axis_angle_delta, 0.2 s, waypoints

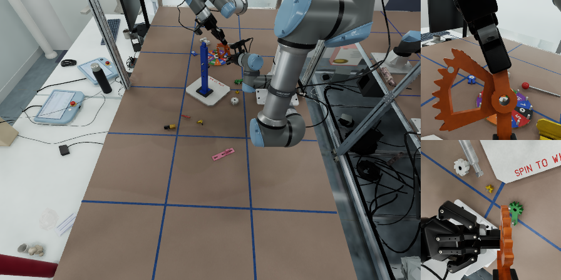R 346 -110 278, -64 14 -76, 36 -82 -45, 16. L 302 -76 202, 36 -81 -46, -86 -48 17, 15. Camera 383 1114 1006, 2 -57 -82, -100 -4 0

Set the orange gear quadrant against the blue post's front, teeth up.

right position: 0.0 0.0 0.0; gripper: 0.0
left position: 0.0 0.0 0.1; rotation: -0.76 -0.60 0.25 0.1; gripper: 2.8
